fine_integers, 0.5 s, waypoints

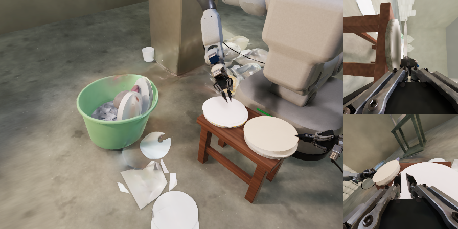R 268 -120 66, 56 79 -25, 63 -61 -49, 15. L 237 190 51, 49 -87 -9, 5 -8 100, 2. Camera 1022 328 698, -51 -56 -65, -74 67 0
26791,-11959,6646,-19453,-4127,-11361,1456,23674,19000,5127,16220,4288,3860,196

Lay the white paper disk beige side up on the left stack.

23992,-16109,5267,-18682,-12435,-16845,1542,23363,19552,4169,19602,5248,3281,1424
